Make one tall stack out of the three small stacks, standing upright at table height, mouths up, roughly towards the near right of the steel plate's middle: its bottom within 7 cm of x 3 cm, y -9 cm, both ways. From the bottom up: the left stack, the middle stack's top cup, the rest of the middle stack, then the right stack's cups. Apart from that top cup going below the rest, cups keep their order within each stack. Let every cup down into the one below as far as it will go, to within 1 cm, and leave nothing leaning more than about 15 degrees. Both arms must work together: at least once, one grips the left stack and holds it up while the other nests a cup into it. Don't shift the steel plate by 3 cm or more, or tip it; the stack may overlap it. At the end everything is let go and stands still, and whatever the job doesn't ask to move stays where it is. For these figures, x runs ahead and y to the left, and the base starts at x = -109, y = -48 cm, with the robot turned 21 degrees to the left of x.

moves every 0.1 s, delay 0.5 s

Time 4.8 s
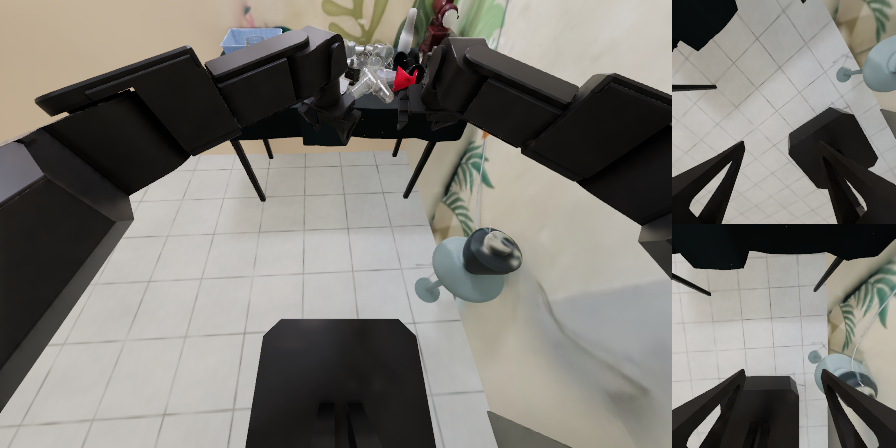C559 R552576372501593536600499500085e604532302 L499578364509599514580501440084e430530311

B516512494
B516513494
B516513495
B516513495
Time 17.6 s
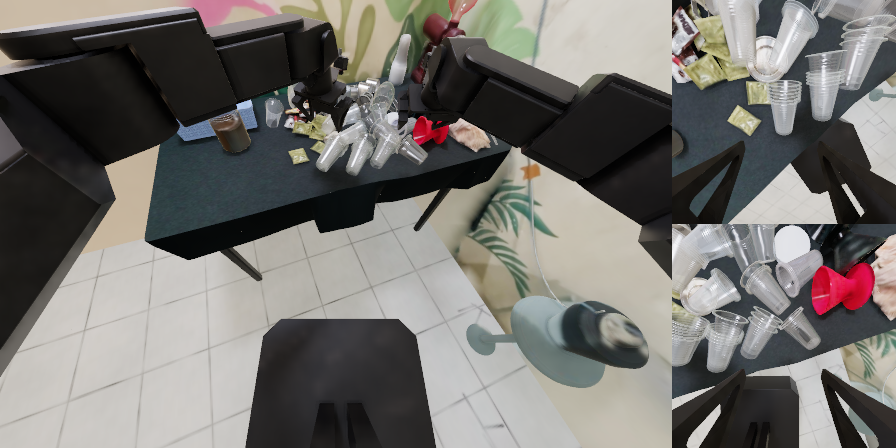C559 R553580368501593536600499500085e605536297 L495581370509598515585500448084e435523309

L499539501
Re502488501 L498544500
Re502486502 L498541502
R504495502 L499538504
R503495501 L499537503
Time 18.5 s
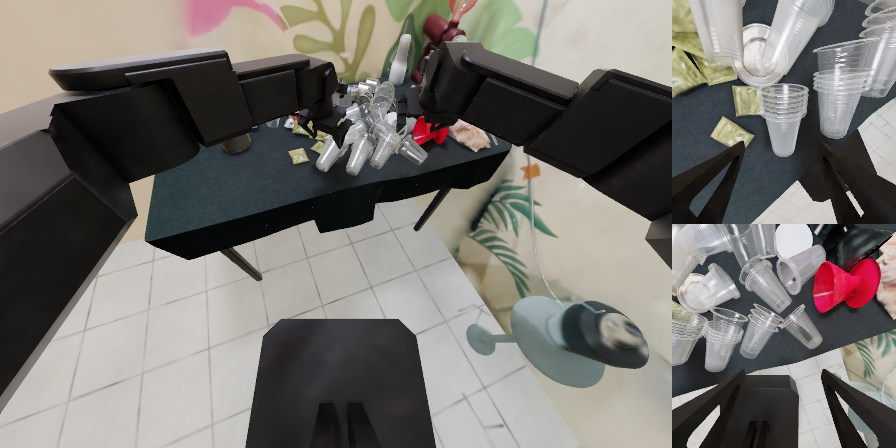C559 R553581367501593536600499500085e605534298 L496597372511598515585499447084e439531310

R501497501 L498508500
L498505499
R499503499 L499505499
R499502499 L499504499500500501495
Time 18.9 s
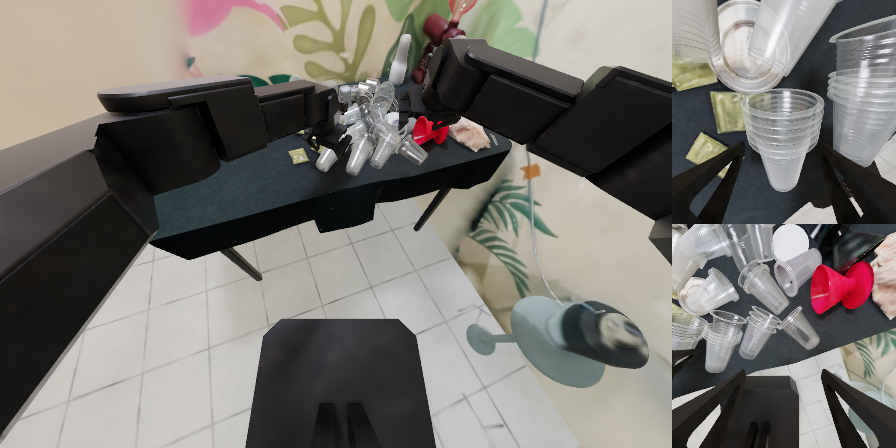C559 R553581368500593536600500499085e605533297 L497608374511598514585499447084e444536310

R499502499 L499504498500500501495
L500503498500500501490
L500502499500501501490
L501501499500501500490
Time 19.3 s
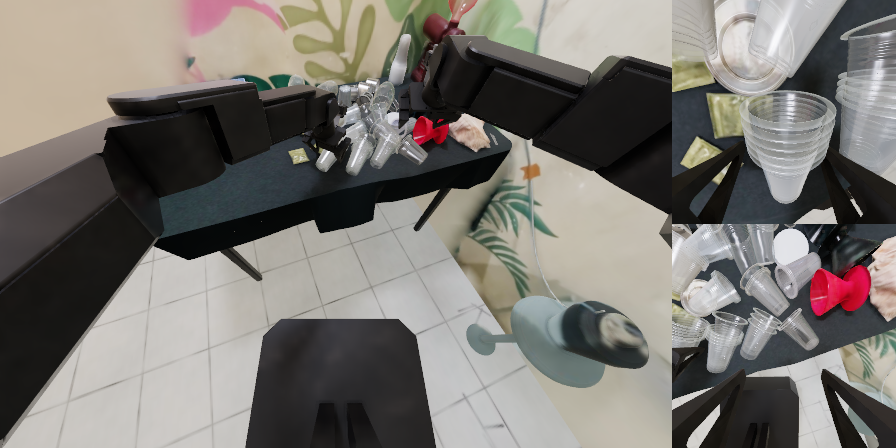C559 R554579368501593537600499499085e605530298 L497610374510598514585499448084e445537310

L501500499500500500490
L500500500500500500490
L500499500500500500490
L500499500500500500490
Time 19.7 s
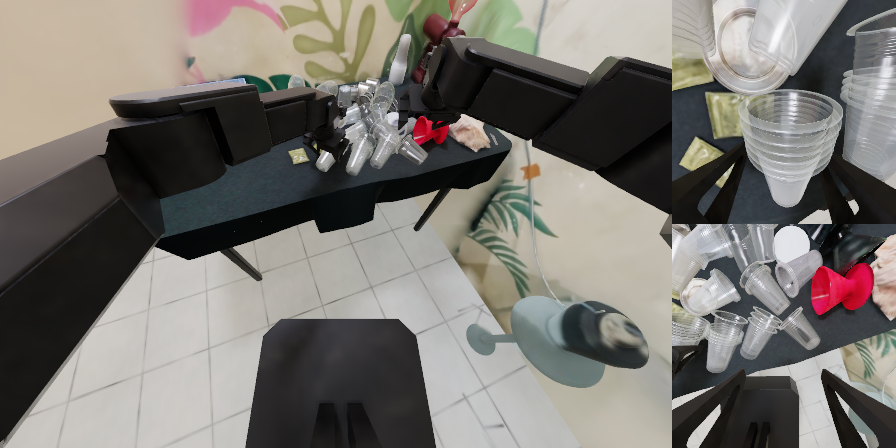C559 R553580368501593536600499499085e605530298 L496611374509599515585500448073e446538310

L500499500500500500490
L500499500500500500490
L500499500500500500495
L500499500500500500495
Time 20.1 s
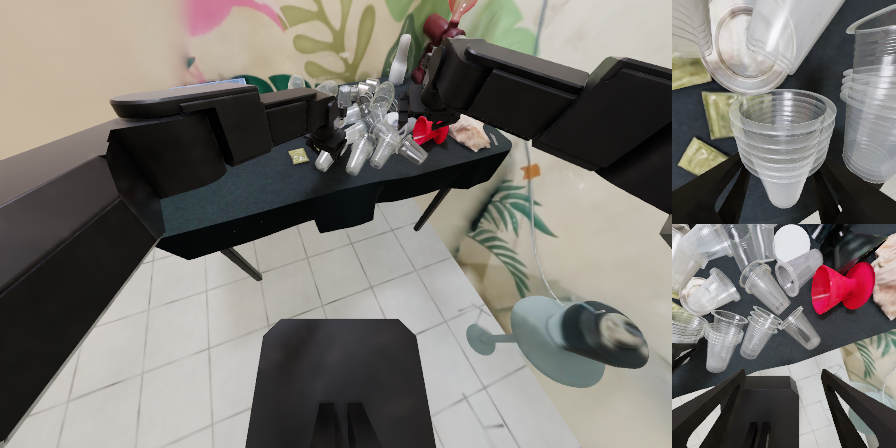C559 R553580368501593536600499499085e605530298 L496612374509599514585500448057e446538310

L498489499504503495495
L495478497508505491505
Re501492500 L488475495509506488500
Re501491501 L484477498510506487500
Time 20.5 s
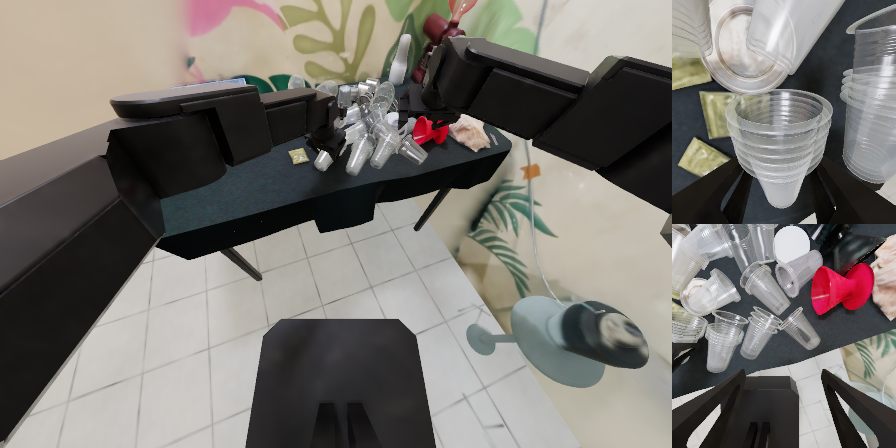C559 R553580368501593536600499499085e605530298 L496612374509599514585500448053e445538310

R502497501 L489484496510507486500
L490490494510508486500
R491503503500504501500 L488493493510508486500
R481506508499507501500 L485492496510506486500
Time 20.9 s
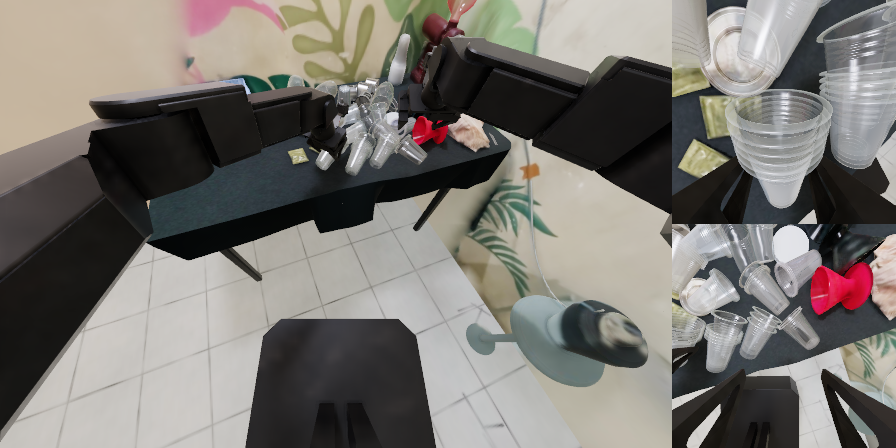C559 R553580368500593536600500499085e605530298 L497608373517596520582497443053e439538308

R469507511499507501500 L485490497510506486500
R465508512499507500500 L486491497510507486500
R471507513499508500500 L484492497510506487500
R475508514499510500500 L482492499509505487500
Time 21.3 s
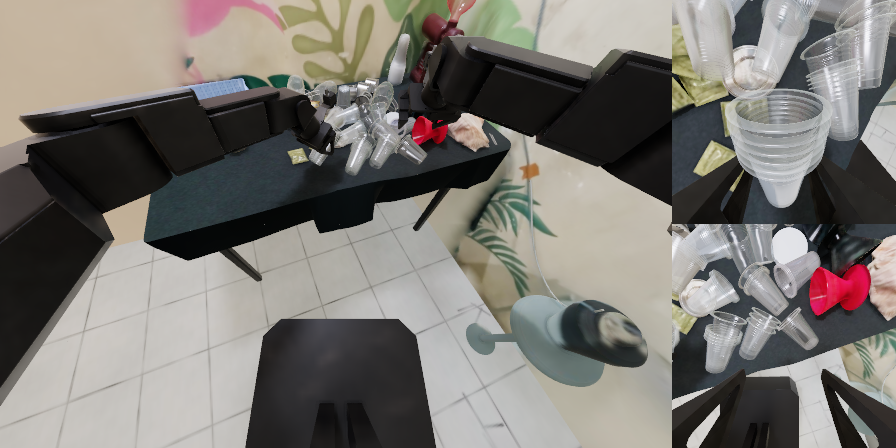C559 R553580368501593537600499499085e605528298 L494602373536588531575492434053e425538304

R475507514499510500500 L482492499509505487500
R473506514499509500500 L480493502510504487500e485511486
R473506514499509500495 L478494503510504487500e487511487
R474506514499510500495 L477495504509503487500
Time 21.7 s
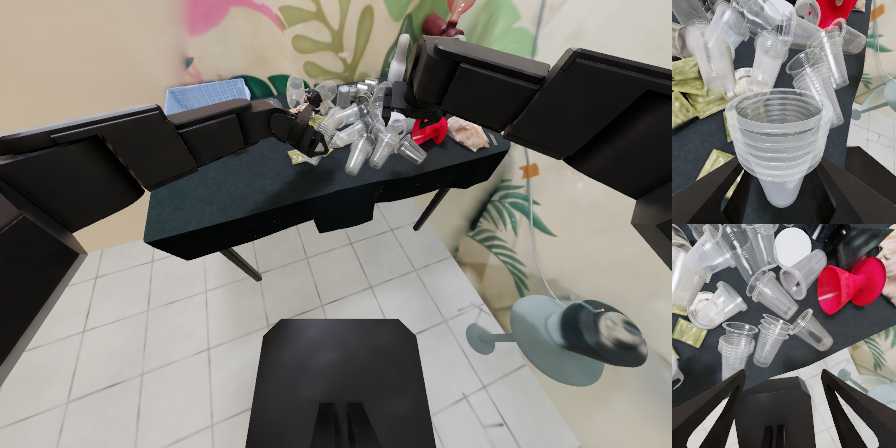C559 R546581371504593536599500488085e596529303 L492599371557573537564488424053e414541298

R475505513499509500500 L477495504509503488500
R478504511499508500500 L478494505508502489500
R485502508499507500500 L480498506505500493500
R489503507500505500500 L481498505505501493500
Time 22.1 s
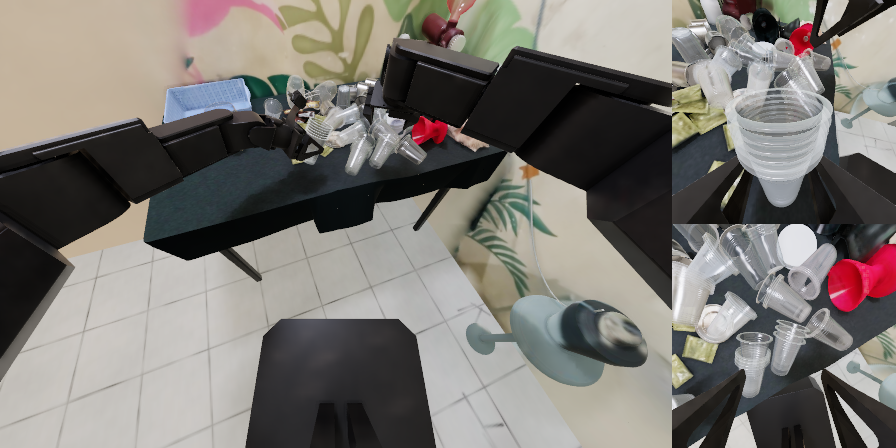C559 R536584376509594534597500474084e581531308 L489595368577551538550490414053e408545293

R491504506500504500500 L484495503506502491500
R491505504499503500500 L484496506505501492500
R491505502 L489499505503500496500
R493506500 L493498505503500496500
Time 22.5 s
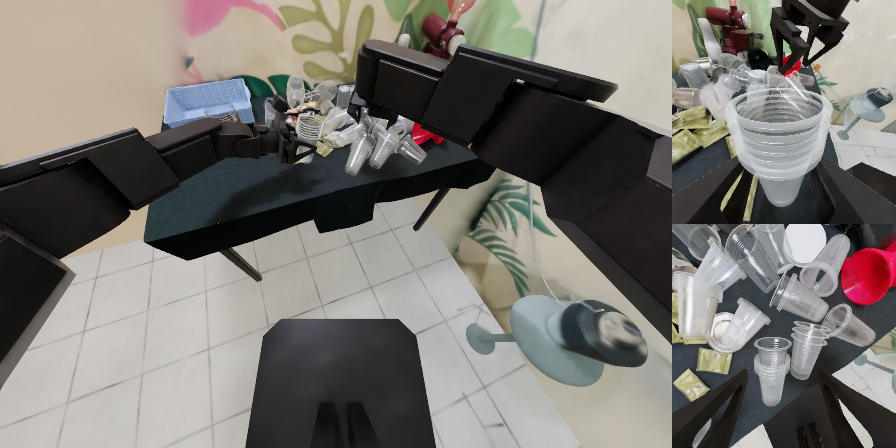C559 R527587380513594531593499464079e567531311 L485592367588531537541493409053e406548291

R495508499 L496494502505502493500
R495509499 L493495503504502493500
R494512498 L491496503504501494500
R493512496 L493496505503500496500
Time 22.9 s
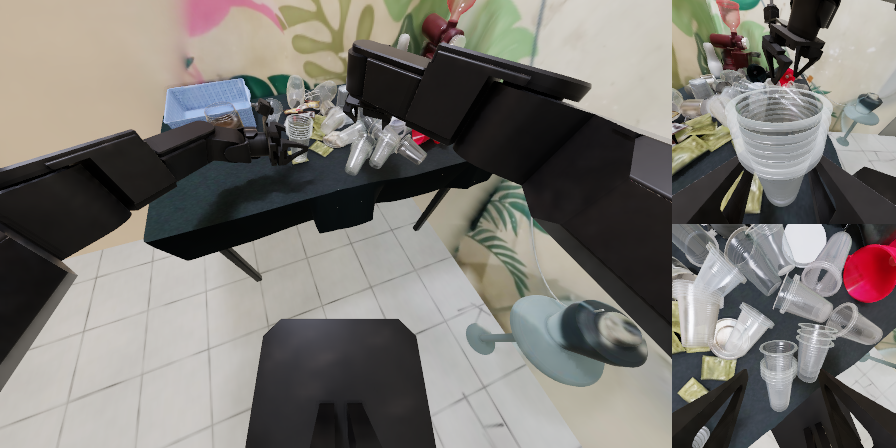C559 R526588382515594531591499460079e561531311 L480591367592519534535496407053e406548291

R493510496 L496497505
R493506497 L499497505
R494505497 L499496504
R493505497 L498496503
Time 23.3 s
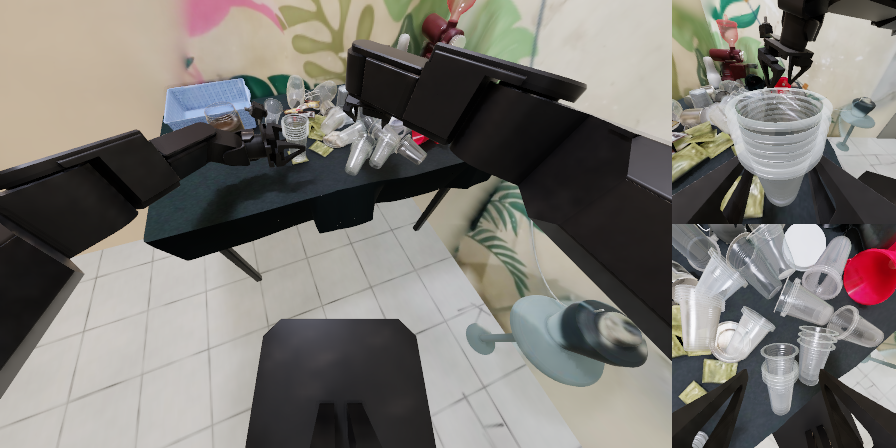C559 R526588383515593532591499459079e560532311 L479590366595509531531499405053e408549292

R493505497 L498496503
R495505497 L498496503
R498504498 L499496503
R501502499 L499496502
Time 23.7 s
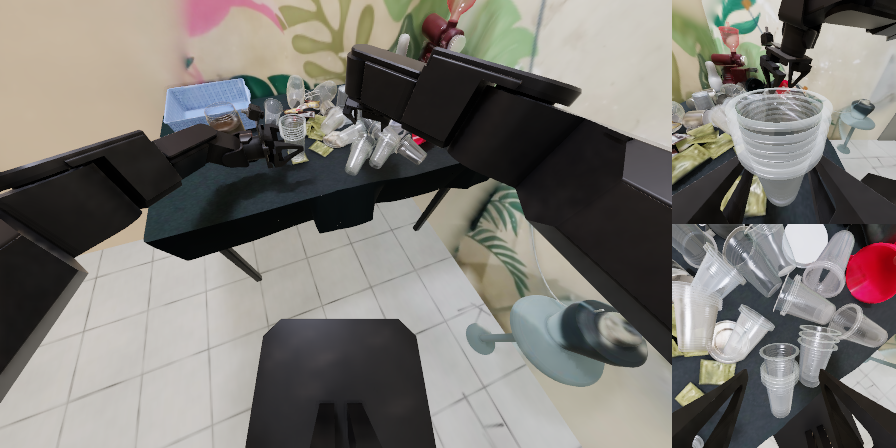C559 R526590383515594532591499459079e560533311 L478590366595507530530500405053e409549292

L500496502
L500497501
L500497501
hold
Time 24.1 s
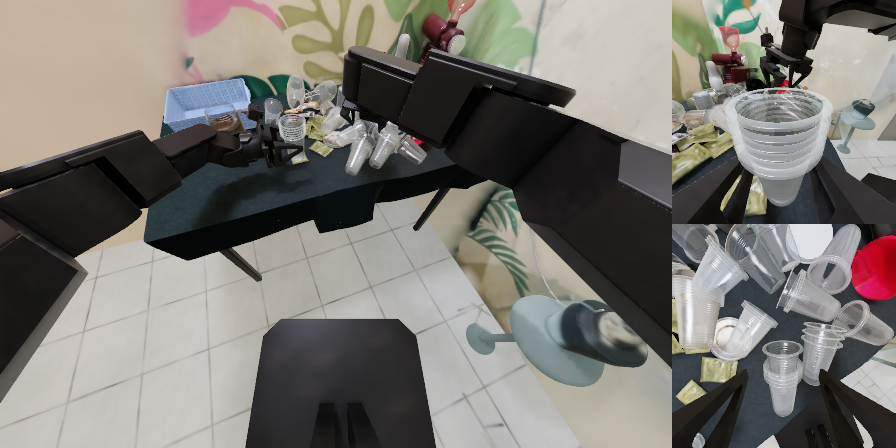C559 R524591383515594531591499459079e559533311 L478590366595507531531500405053e409549292

hold
hold
R498506502
R497513505
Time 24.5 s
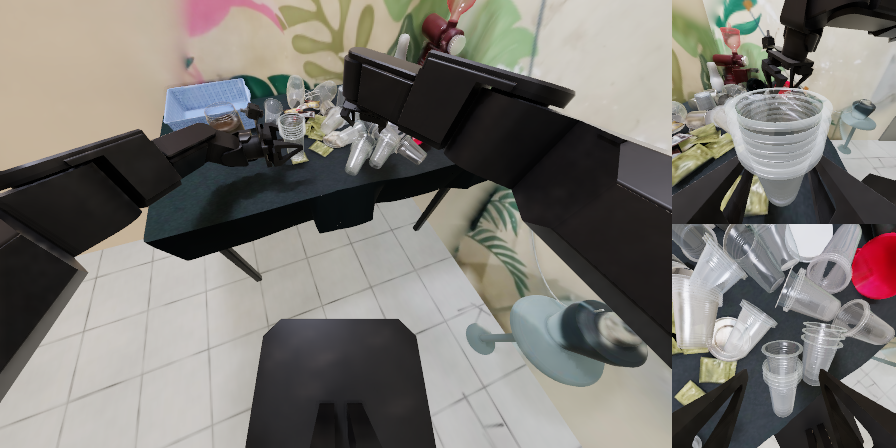C559 R524591383515594531591499459079e558533311 L478590367595507531531500405053e409549292

R496520504
R497521504499500501500
R502520505
R505517506
R505515504
R502513503
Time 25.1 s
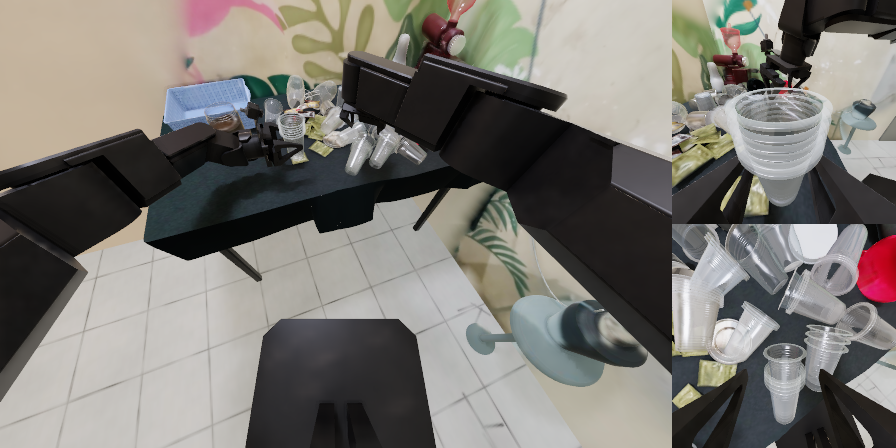C559 R523594384515594532592499460079e557535311 L478590367595507531531500405053e409549292

R501508502
R502507501
R502506502
R502508501
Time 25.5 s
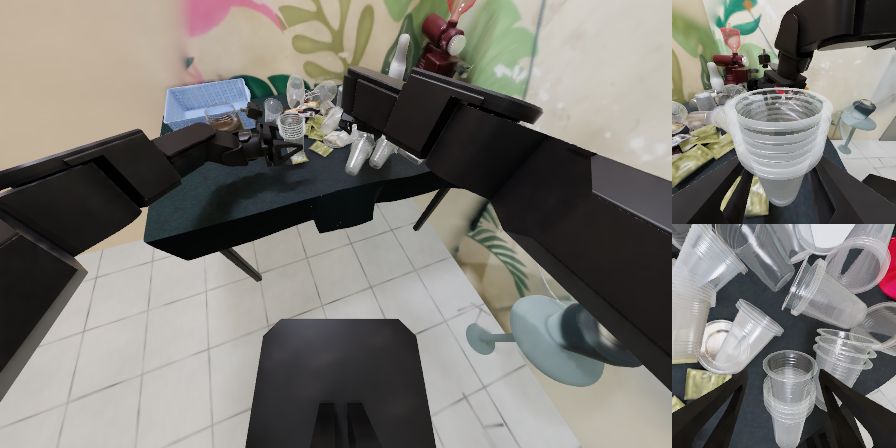C559 R523601386514594532592500461079e553538310 L478590367595507531531500405053e409549292

R502508501
R501508501
R501505501
R501503500
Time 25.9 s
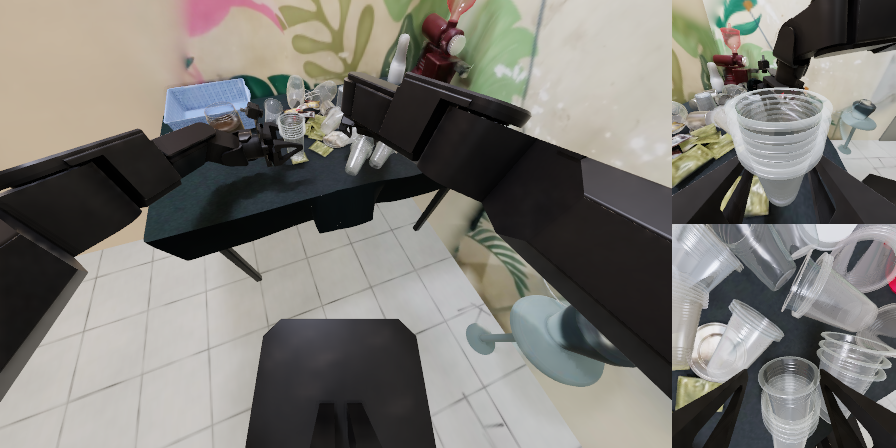C559 R524604387514594532592500461079e550539310 L478590367595507531531500405053e409549292

hold
hold
hold
hold
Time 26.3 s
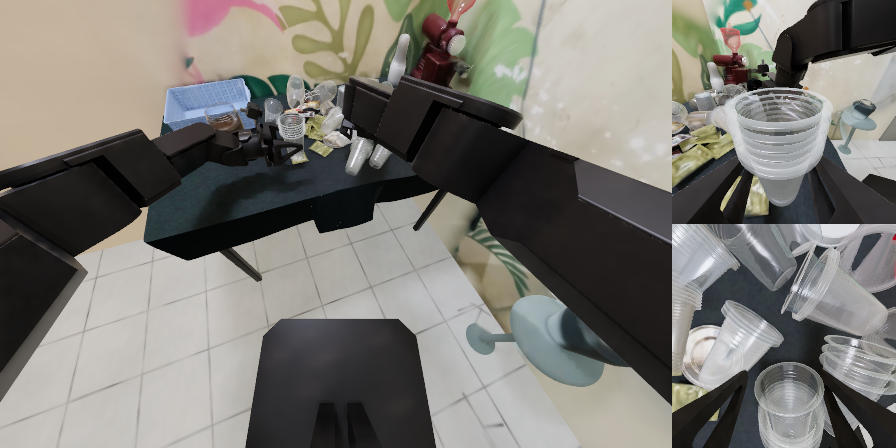C559 R524607388514594532592500461079e548539310 L478590367595507531531500405053e409549292

hold
hold
hold
R500500500500500500495
R500500500500500500495
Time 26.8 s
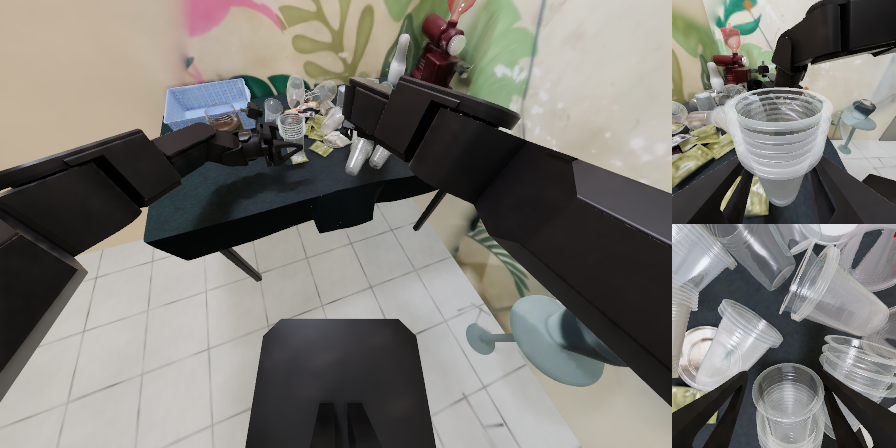C559 R524607388514594531592499461079e547539310 L478590367595507531531500405053e409549292

R500500500500500500490
R500500499500500500490
R499499499500500500490
R499500500500500500490
R500500500500500500495
